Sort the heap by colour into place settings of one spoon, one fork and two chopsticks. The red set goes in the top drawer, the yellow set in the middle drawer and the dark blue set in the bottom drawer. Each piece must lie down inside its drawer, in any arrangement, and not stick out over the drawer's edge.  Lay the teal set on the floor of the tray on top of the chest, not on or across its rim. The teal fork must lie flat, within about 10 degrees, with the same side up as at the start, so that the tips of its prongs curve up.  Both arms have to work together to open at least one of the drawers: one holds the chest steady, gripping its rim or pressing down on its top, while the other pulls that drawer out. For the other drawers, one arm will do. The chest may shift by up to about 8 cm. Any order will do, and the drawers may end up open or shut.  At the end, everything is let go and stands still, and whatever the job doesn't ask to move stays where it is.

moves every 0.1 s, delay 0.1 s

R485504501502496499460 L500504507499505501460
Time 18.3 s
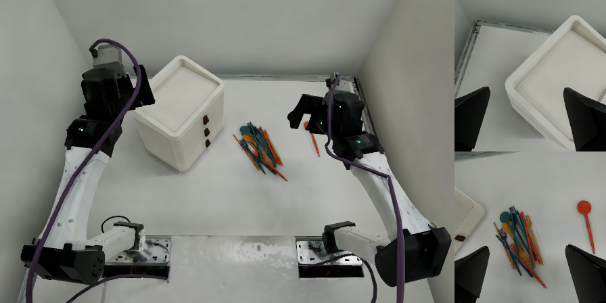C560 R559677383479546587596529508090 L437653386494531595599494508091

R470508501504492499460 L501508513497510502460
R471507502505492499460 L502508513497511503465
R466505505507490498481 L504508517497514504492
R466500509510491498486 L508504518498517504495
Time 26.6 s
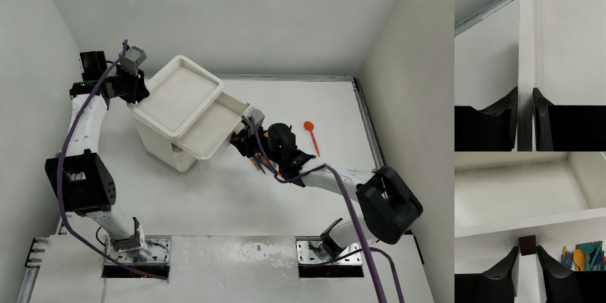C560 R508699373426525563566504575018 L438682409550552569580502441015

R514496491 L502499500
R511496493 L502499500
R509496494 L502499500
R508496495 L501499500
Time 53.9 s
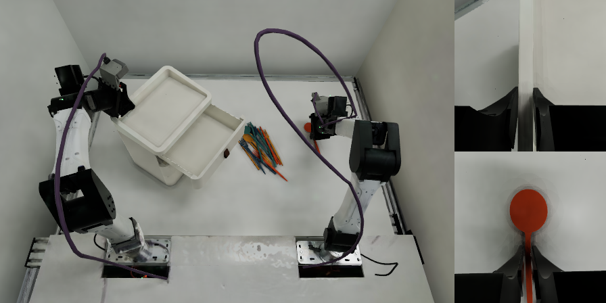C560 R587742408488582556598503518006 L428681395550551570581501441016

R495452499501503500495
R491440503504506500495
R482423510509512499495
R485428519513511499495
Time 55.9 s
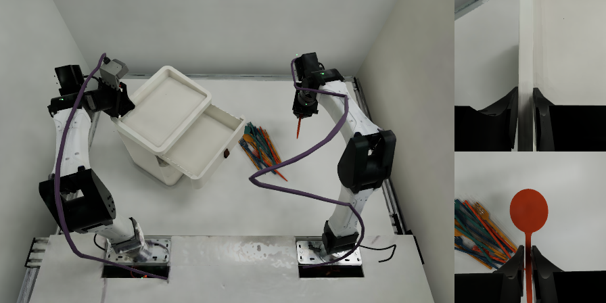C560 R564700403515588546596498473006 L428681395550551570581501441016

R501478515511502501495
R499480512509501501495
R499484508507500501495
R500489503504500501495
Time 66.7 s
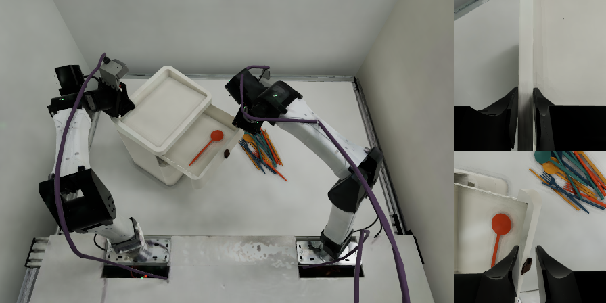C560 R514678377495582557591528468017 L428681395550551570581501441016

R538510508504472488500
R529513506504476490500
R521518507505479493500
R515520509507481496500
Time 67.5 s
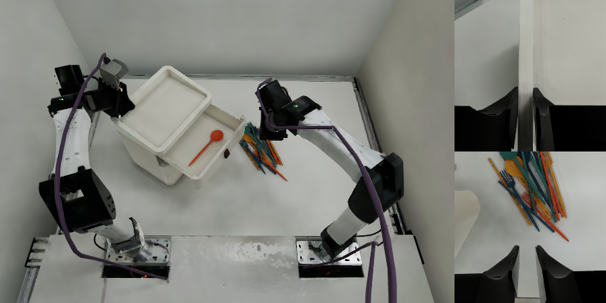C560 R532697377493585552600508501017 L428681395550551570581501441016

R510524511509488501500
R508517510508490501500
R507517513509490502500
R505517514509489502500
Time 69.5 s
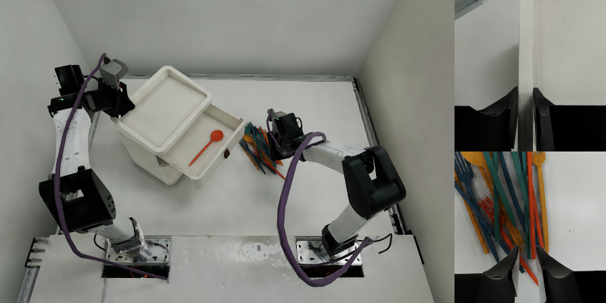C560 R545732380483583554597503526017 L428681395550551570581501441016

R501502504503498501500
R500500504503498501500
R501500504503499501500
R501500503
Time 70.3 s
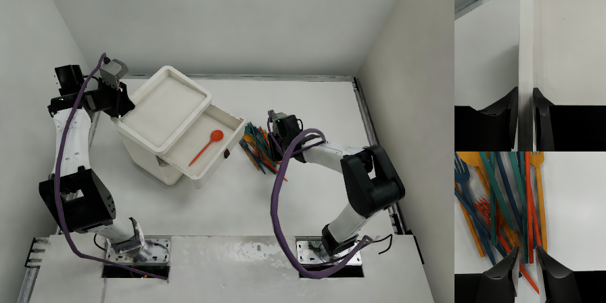C560 R545733381482582555596503527017 L428681395550551570581501441016

R500498501
hold
hold
hold
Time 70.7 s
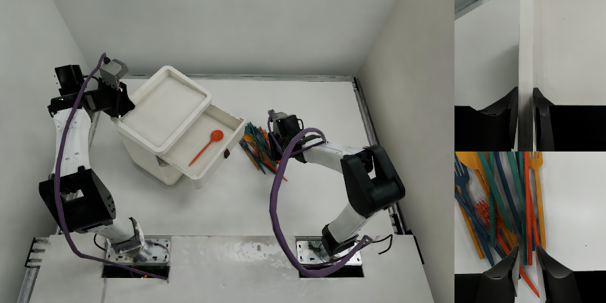C560 R545733381482581556596503527017 L428681395550551570581501441016

R499500503
R498501506499499500500
R497501509
R497502512499498499500
R495500516
R493496519
R494498515501499500500
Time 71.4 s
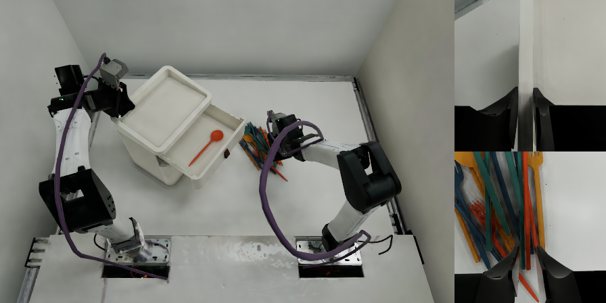C560 R546736382482582554596502528017 L428681395550551570581501441016

R496501510500499500500
R497504507499499499500
R498504506498500499500
R497502507
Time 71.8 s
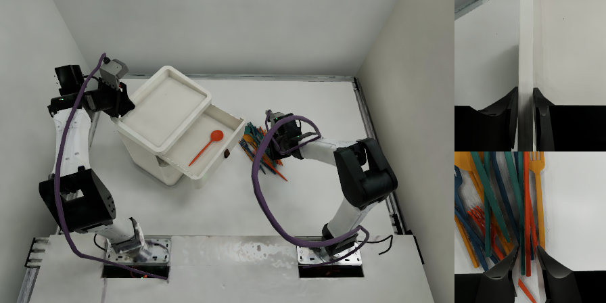C560 R545738383483583552596502529017 L428681395550551570581501441016

R497501507
R497501506499500500500
R498501506
R497501506
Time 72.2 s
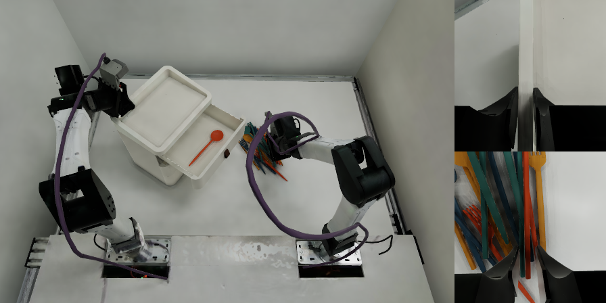C560 R545739383483584551596502529017 L428681395550551570581501441016

R497499507
R497498507
R497498507
R497498506
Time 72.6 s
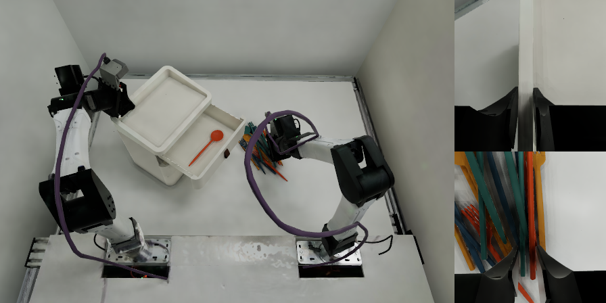C560 R546740383483585551596502529017 L428681395550551570581501441016

R497498505
R498498503
R499498502
hold
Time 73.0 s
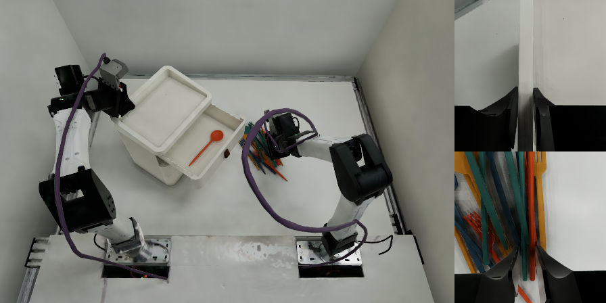C560 R545739385483584551596502529017 L428681395550551570581501441016

R501501498
R501501497
R501501498
R501501498
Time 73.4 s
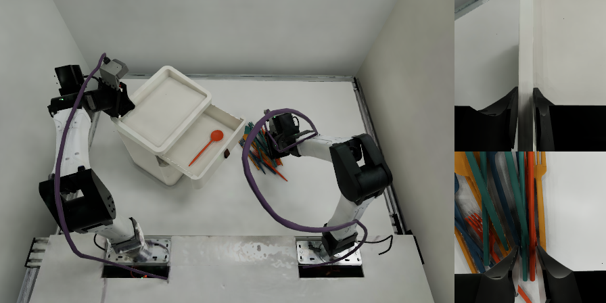C560 R545739385483584551596502529017 L428681395550551570581501441016

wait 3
R500495501501500500500
R501490503502500501500
R500483503
R498475503
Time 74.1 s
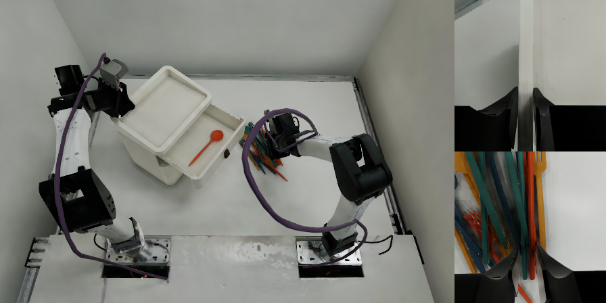C560 R545740384483585550596502529017 L428681395550551570581501441016

R498474500504499502500
R498475497506499503500
R499480494507499503500
R501488489506499502500
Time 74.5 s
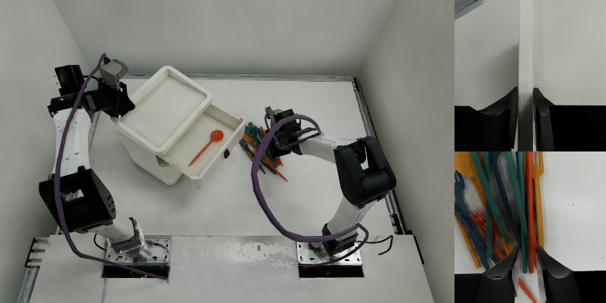C560 R545734385482584552596502529017 L428681395550551570581501441016

R502495487505499502500
R502496489505500502500
R499494493506499503500
R497492497506499503500
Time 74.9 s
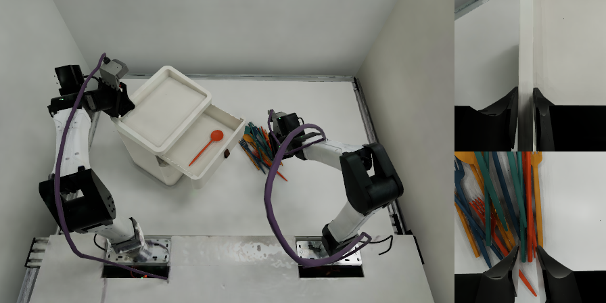C560 R547734381482583553596502529017 L428681395550551570581501441016

R496492500505499503500
R496493501505499502500
R497494500504500502500
R497494500504500502500
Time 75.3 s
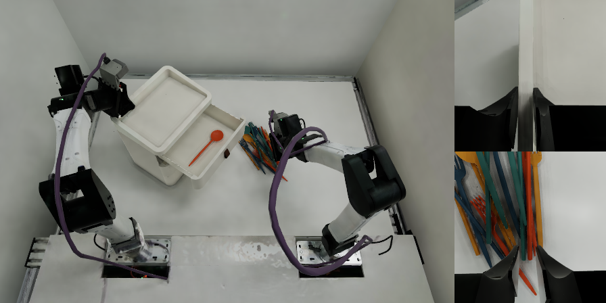C560 R547733381481582554596503529017 L428681395550551570581501441016

R497495500503500501500
R497496500
R498498500
hold
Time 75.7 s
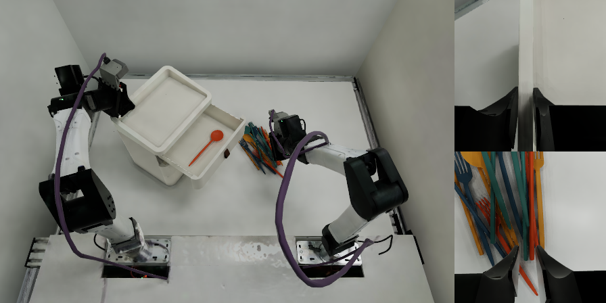C560 R546732381480580557595503530017 L428681395550551570581501441016

hold
hold
R504502497500501500491
R507503495500501500491
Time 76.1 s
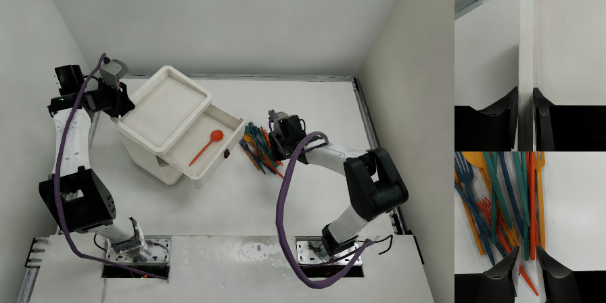C560 R546732380480580557595503530016 L428681395550551570581501441016

R510503494499501500494
R511502495
R509504497499501500500
R507508497498501499500
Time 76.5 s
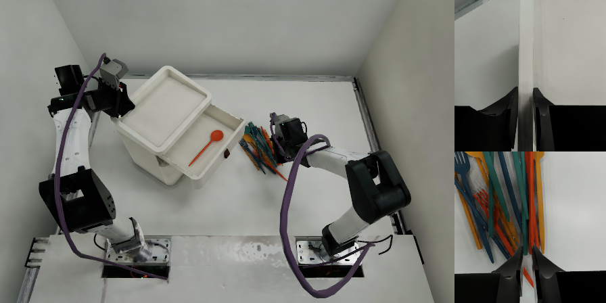C560 R547733378480580556595503530007 L428681395550551570581501441016

R505511498497500498500
R504513498496500498500
R505515498495500498500
R505518497494500498500
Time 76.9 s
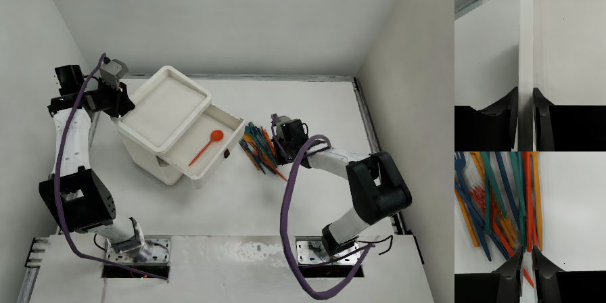C560 R548734377481581556596503529007 L428681395550551570581501441016

R505518497494500498500
R505518497495500497500
R505517497495500497500
R505516497495500497500
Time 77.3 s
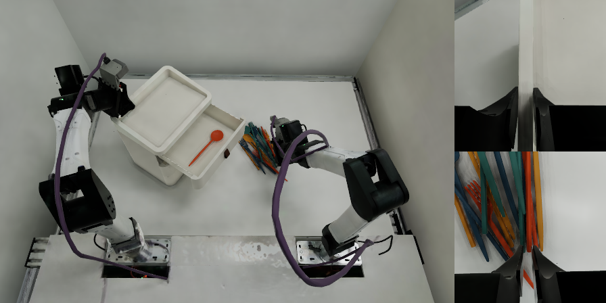C560 R548736377481582554596503529007 L428681395550551570581501441016

R505515497495500498500
R505512498496500498500
R504510498497500499500
R504510498497500499500
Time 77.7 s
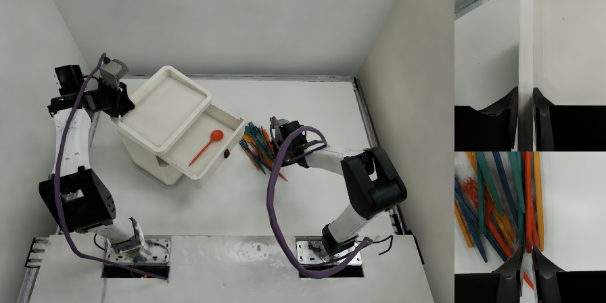C560 R548738376482583552596502529007 L428681395550551570581501441016

R504510498497500499500
R504510498497500498500
R504509499497500498500
R503506499
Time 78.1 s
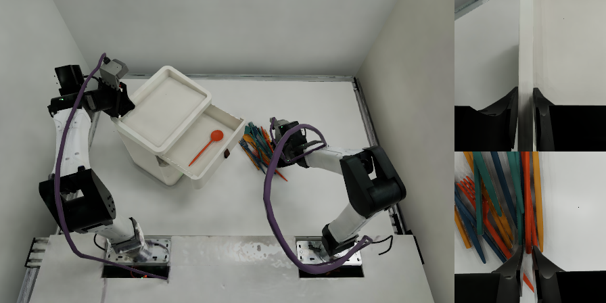C560 R549739376483584551596502529007 L428681395550551570581501441016

R502502500
hold
hold
hold
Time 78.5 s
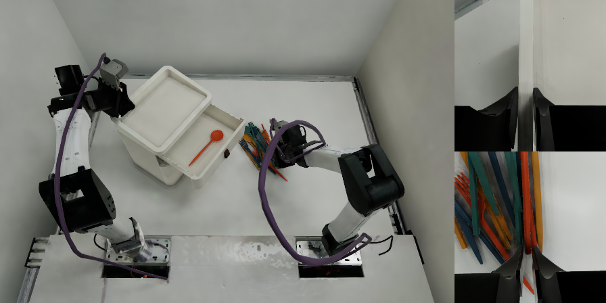C560 R549740376483585550596502529007 L428681395550551570581501441016

hold
R500495502501500501500
R500490505502500501500
R500482504
R499474504
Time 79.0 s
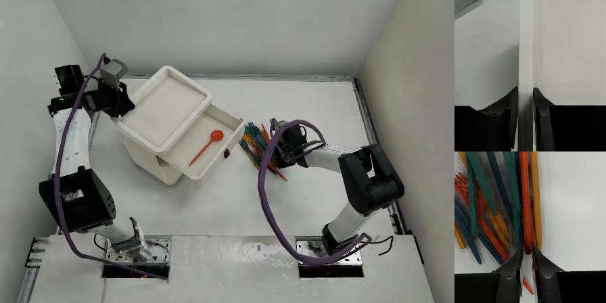C560 R550740376483585550596502529007 L428681395550551570581501441016

R498461505
R497448507504500502500
R492454521504500502500
R489466531503500502500
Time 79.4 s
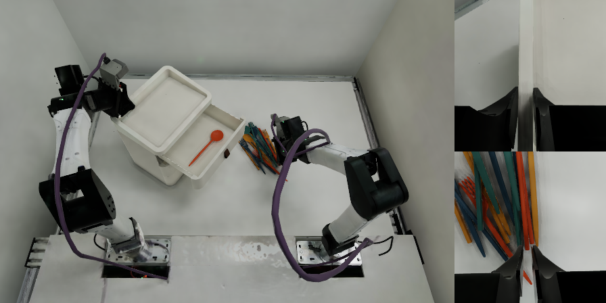C560 R549733377483585551596502529007 L428681395550551570581501441016

R488482532
R488497533500500500500
R488504533
R487502536
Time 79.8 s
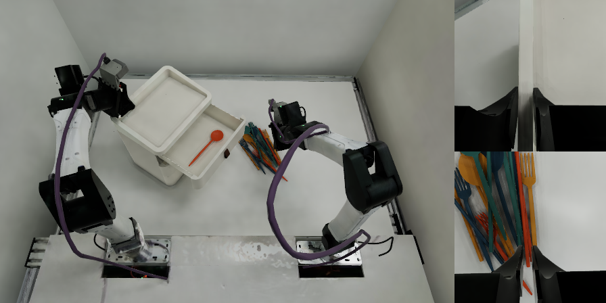C560 R546728388482583553596502529007 L428681395550551570581501441016

R485499542502499501500
R485497544503499501500
R485497542503499501500
R485498540
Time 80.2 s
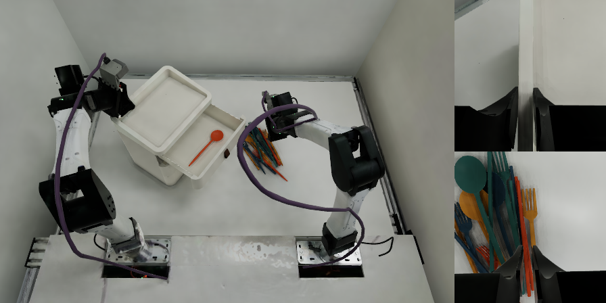C560 R542731400482583553596502529007 L428681395550551570581501441016

R487498535
R489498530502500501500
R491497525
R493496519
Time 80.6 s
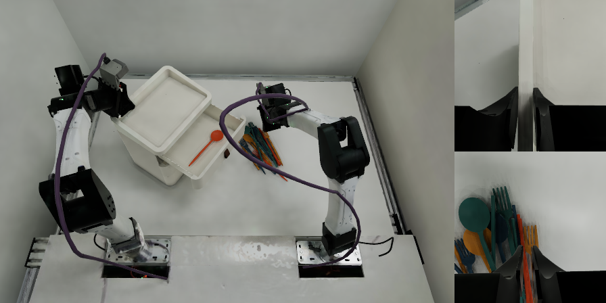C560 R538733411482582554596502530007 L428681395550551570581501441016

R493495517
R494494515
R495494513
R495495512
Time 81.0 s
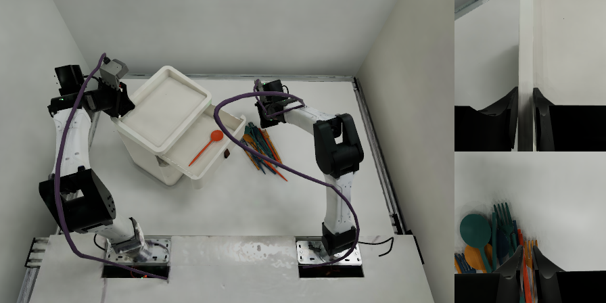C560 R536733415482582554596502529007 L428681395550551570581501441016

R496495512
R495495512
R496495511
R497495508
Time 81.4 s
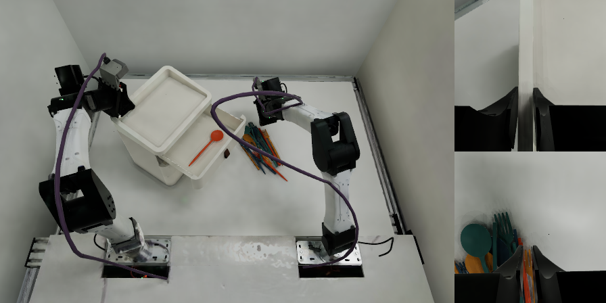C560 R535734418482582554596502529007 L428681395550551570581501441016

R498494505
R498494503
R498493503
R498493504
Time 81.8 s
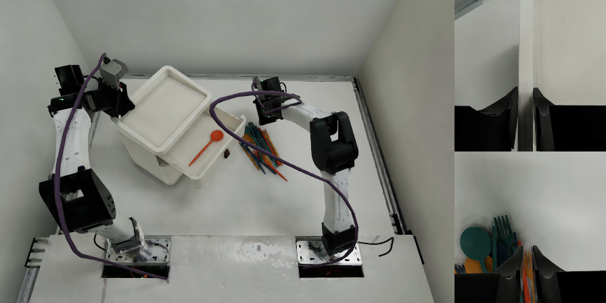C560 R535734419482582554596502529007 L428681395550551570581501441016

R498493504
R498493504
R498496502
hold
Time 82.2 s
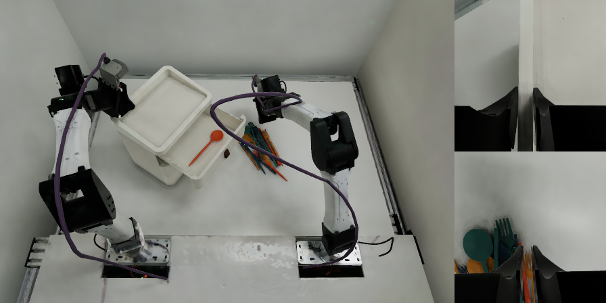C560 R535733420482582555596502529007 L428681395550551570581501441016

hold
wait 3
R504497488501498501500
R508493477501497501500
R513490464502496501500
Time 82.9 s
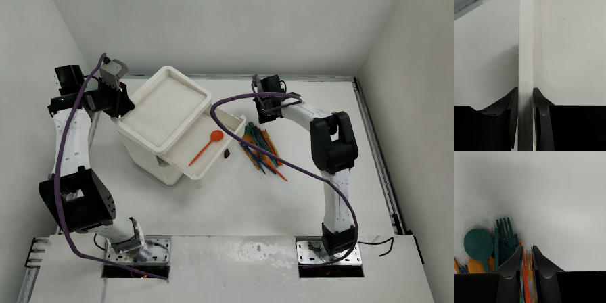C560 R535734418481582554595502530007 L428681395550551570581501441016

R515478459504495501500
R511468470508495502500
R509466473510495503500
R510473471509495503500
